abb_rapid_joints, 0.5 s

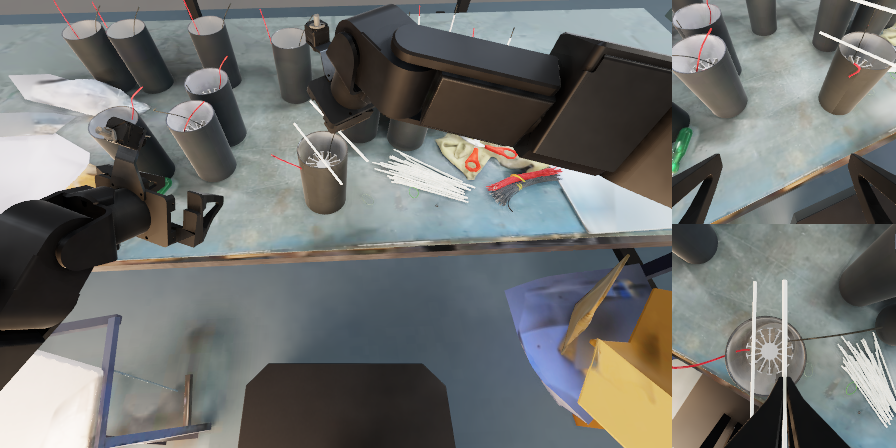R joints -67 15 80 -94 -64 -42 74, 597 25 209, 32 22 -92, 55 -83 -1, 2. L joints -5 -46 -14 129 41 16 -51, 471 242 195, 74 -28 -61, -35 -94 1, 99. Torso joints 72. Base. Camera 217 24 547, 50 1 -87, 0 -100 -1
T_ROB_R: MoveAbsJ [-66.7,15.3,79.6,-94.5,-63.5,-42.2,74.2], vmax, fine, tool0;
T_ROB_R: g_MoveTo 2.2;
T_ROB_L: MoveAbsJ [-4.7,-46.5,-14.1,129.2,41.0,16.4,-51.3], vmax, fine, tool0;
T_ROB_L: g_MoveTo 99.3;
Set_torso [71.9];
Set_base [0.0,0.0,0.0];

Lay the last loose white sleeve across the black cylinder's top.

T_ROB_R: MoveAbsJ [-63.3,12.5,82.1,-89.3,-63.1,-43.5,68.4], vmax, fine, tool0;
T_ROB_R: g_MoveTo 0.0;
T_ROB_L: g_MoveTo 99.7;
